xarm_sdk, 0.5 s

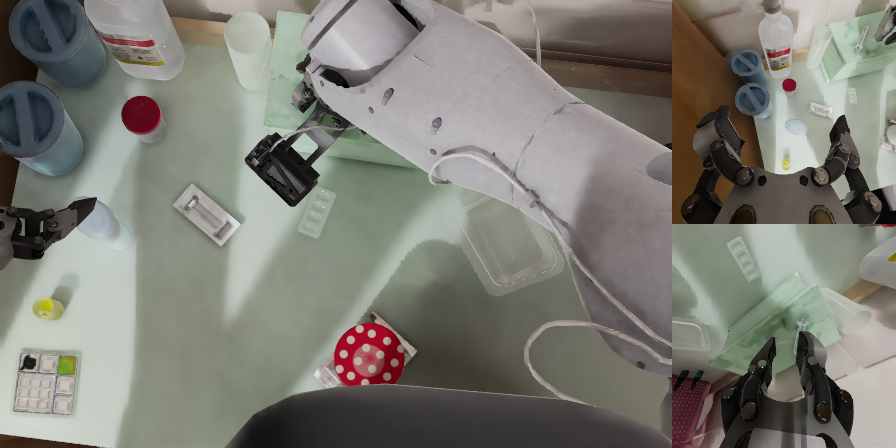R 490 75 163, 12 17 -98, 57 79 21, 28. L 359 354 234, 79 -20 -58, -26 -96 -3, 121. Camera 189 31 1040, 19 2 -98, 12 -99 0
right.set_servo_cartesian([489.9, 74.7, 162.8, 168.0, 0.2, 144.2])
right.set_gripper_position(200)
left.set_servo_cartesian([359.4, 354.0, 234.4, -177.3, -54.3, -17.5])
left.set_gripper_position(850)

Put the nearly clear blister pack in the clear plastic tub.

right.set_servo_cartesian([416.1, 77.1, 155.9, 172.6, 0.1, 151.4])
right.set_gripper_position(271)
